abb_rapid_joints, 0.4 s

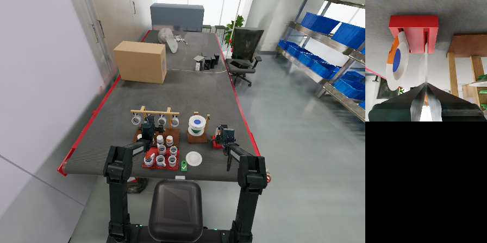R joints 0 119 79 5 -2 -1, 567 -242 126, 78 4 -62, -6 100 0, 4. L joints -8 120 75 28 -6 0, 599 220 186, 95 1 -32, -1 100 1, 69. Camera -72 11 930, 69 1 -72, 6 -100 3
T_ROB_R: MoveAbsJ [-0.3,118.6,78.6,4.7,-2.0,-1.3], vmax, fine, tool0;
T_ROB_R: g_MoveTo 3.6;
T_ROB_L: MoveAbsJ [-8.4,120.2,75.4,27.9,-6.4,0.0], vmax, fine, tool0;
T_ROB_L: g_MoveTo 69.0;

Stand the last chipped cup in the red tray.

T_ROB_R: g_MoveTo 0.0;
T_ROB_L: MoveAbsJ [-16.1,121.1,77.0,26.8,-13.7,-3.0], vmax, fine, tool0;
T_ROB_L: g_MoveTo 70.1;
